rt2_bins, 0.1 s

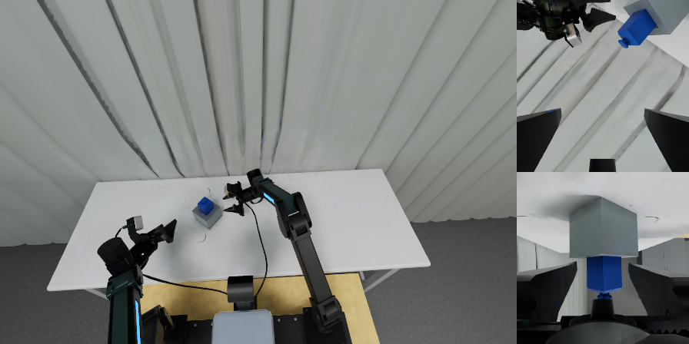R 466 80 101, -7 88 -47, -100 -7 2, 62. L 284 253 276, 87 -41 -26, 16 75 -65, 83. Camera -97 -37 1002, 64 -3 -77, -5 -100 0

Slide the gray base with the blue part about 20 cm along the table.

1 128 128 128 128 128 128 65 128 128 128 128 128 128 0
